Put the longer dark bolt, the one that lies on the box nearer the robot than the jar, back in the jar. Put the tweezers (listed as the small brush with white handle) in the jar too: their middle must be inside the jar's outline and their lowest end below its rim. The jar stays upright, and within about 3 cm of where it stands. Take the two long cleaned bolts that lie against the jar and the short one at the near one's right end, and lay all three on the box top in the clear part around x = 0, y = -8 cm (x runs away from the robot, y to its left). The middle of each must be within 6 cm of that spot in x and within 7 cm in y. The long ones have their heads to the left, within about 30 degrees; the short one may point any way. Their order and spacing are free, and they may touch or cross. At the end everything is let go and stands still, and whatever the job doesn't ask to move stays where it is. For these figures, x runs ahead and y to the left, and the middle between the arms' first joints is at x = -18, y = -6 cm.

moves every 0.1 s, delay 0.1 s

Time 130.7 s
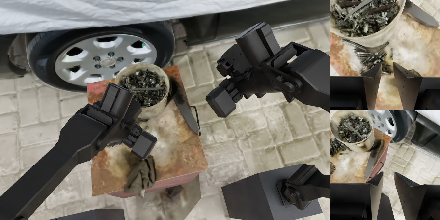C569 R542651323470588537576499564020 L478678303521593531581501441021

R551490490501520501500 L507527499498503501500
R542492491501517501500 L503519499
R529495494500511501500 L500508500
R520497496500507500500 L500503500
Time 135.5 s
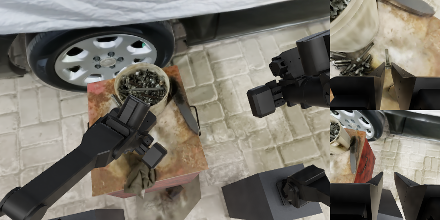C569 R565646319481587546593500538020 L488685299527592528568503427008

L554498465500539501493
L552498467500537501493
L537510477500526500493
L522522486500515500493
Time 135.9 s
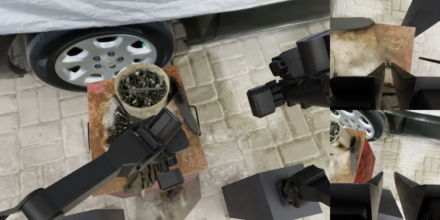C569 R565646319481587546593500538020 L508686286536592511524502403008

L508523495500505500493
L503516498
L500507500
hold
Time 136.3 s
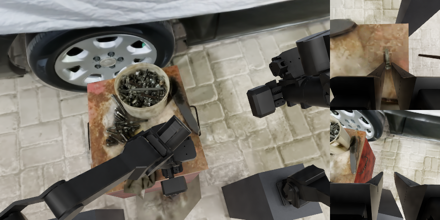C569 R565646319481587546593500538020 L510693285536593510521502402008

hold
hold
L501499500500501500540
L501498500500501500540
L500490500500500500540
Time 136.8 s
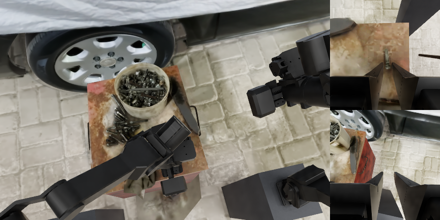C569 R565646319481587546593500538020 L510693285537593510521502402025

L500482500500500500531
L492478507501489499513
L484478514501478498506
L475489521501467498500
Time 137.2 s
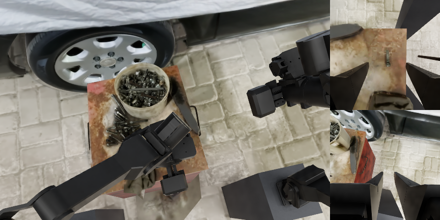C569 R565646319481587546593500538020 L508686286536592513529502404068

L472498524501463498500
L471503525501462498500
L470502525502462497500
L470502525502461497500
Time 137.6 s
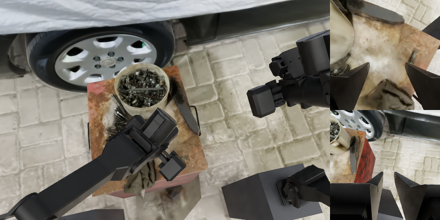C569 R565646319481587546593500538020 L497685295526591532572504430067

L471502525501461498500
L472502524501463498500
L473502523501464498500
L477503521501470498500
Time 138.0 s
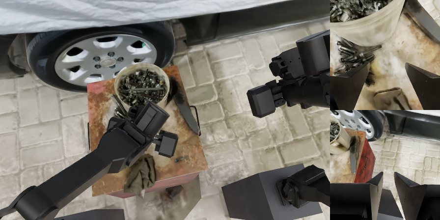C569 R565646319481587546593500538020 L486686305508590544597503477067

L482503520501476499500
L491504517501488499500
L497505515500495500500
L500503508
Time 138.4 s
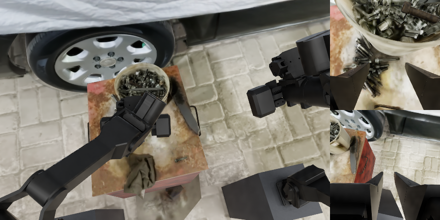C569 R565646319481587546593500538020 L480688312496589546600502505067

L501501502
hold
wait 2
L500501502
L500503503
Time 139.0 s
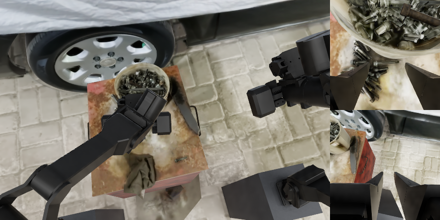C569 R565646319481587546593500538020 L480688313496589545600502505067

L500503503
L500504503
L500504503
L500503502500500501500
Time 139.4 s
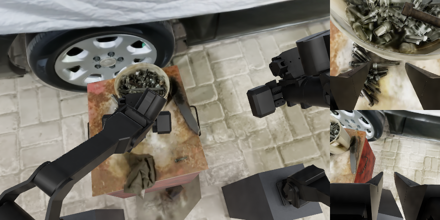C569 R565646319481587546593500538020 L480690314495589546600502506067

L501503501
L502504501
L501505500
L501505500
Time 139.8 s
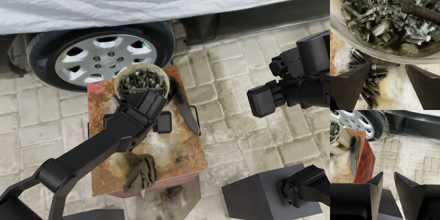C569 R565646319481587546593500538020 L481691315495589546600503505067

L500503500
L501503500
L503502501
L503502501
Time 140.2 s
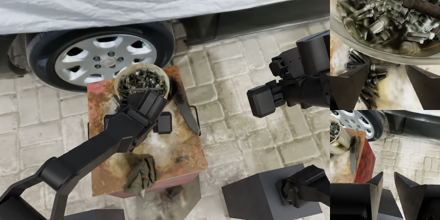C569 R565646319481587546593500538020 L481692315495589545600503505067

L502503501
L501504501
L501504500
L500503500
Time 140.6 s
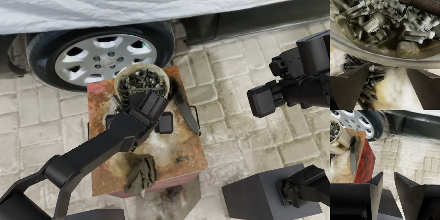C569 R565646319481587546593500538020 L482693315495589546600503505067

L500502500
L500500500
hold
hold
hold
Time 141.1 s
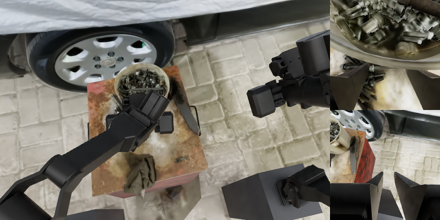C569 R565646319481587546593500538020 L482693315495589546600503505067

L500501499500500500482
L499501500500500500482
L500500500500500500493
L500500499500500500495
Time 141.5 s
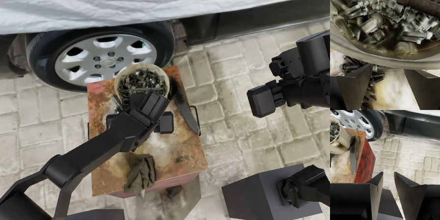C569 R565646319481587546593500538020 L482693315495589546600503505054

L499501500500500500495
L500500500500500500495
L500493498500500500505
L499487496
L510478488
L521473480499500499500
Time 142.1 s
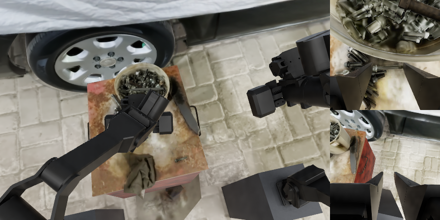C569 R565646319481587546593500538020 L482690314494589545600504505054

L538481471498499499500
L549492466498498499500
L554498463498498499500
L552499464497498499500
